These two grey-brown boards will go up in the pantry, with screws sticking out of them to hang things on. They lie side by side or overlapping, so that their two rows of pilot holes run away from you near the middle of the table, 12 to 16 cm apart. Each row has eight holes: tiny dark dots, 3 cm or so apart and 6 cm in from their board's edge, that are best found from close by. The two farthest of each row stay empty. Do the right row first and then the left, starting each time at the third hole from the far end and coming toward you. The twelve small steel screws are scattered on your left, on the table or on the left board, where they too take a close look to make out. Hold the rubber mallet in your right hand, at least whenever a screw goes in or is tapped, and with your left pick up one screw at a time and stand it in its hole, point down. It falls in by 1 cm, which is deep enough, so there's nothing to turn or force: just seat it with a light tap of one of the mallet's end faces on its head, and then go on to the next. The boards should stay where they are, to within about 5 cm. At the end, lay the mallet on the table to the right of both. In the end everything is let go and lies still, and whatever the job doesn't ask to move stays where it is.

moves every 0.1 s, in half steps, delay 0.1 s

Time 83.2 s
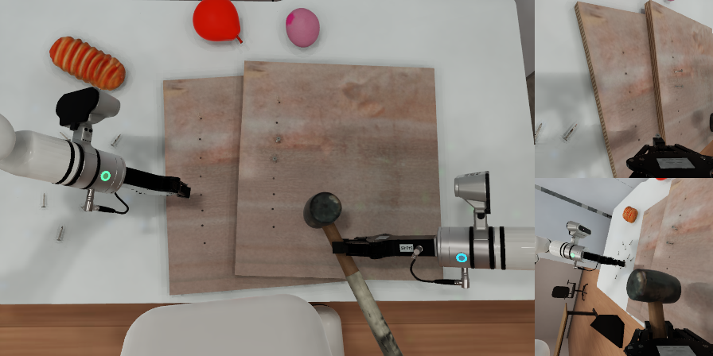C578 R531691266411545502544587524024e608616227 L476701288564576499575437479002e398612249

L595506512577556478500e531560473
L590512507578552482500e540564468
L583516511580548484500
L566524505576540488500
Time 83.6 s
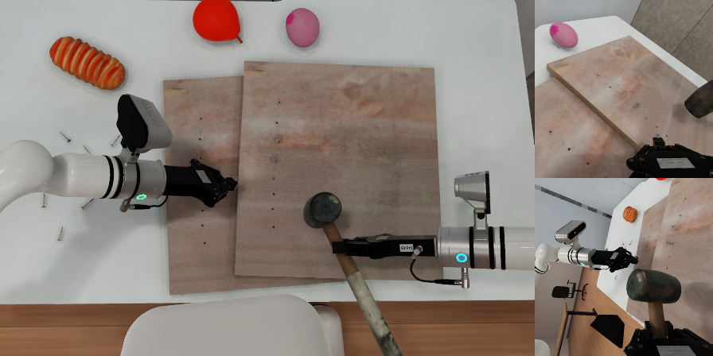C578 R531691266411545502544587524024e608616227 L495701292577563512543462418002e405625243

L555526498570534489499
L533522493539520492500
L521514492513506495500
L510506499
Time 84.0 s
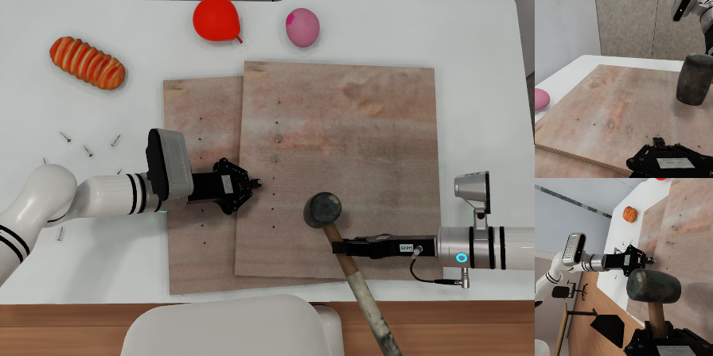C578 R531691266411545502544587524024e608616227 L503706293583552519523499403002e414635236

L502504498
hold
hold
hold
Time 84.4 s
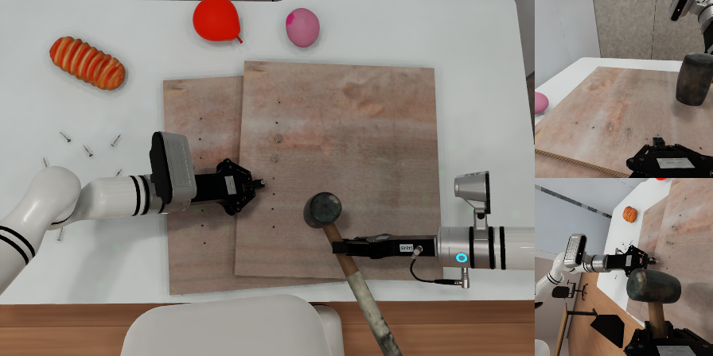C578 R531691266411545502544587524024e608616227 L504706293583552519522500403002e416635236

L509502507
L519504514
L528500519
L528500517
L519500510
